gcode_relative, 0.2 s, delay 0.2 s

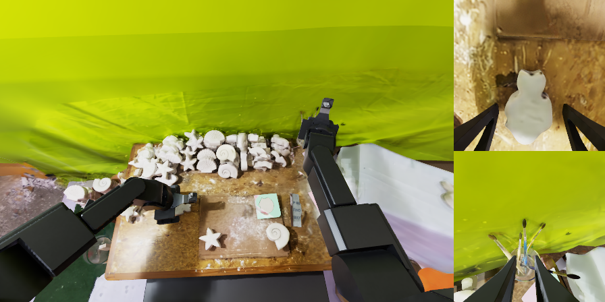R 645 -273 185, 82 -32 -47, -31 -94 10, 21. L 396 204 17, 2 -20 -98, -100 -9 0, 73. Base. Camera 218 24 727, 50 1 -87, 0 -100 -1

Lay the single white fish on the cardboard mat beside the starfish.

T1 G91 G1 X0.0 Y0.0 Z0.0 A0.0 B0.0 C0.0 S20.5
T2 G91 G1 X0.1 Y-0.7 Z0.1 A-0.4 B-0.1 C0.0 S2.0
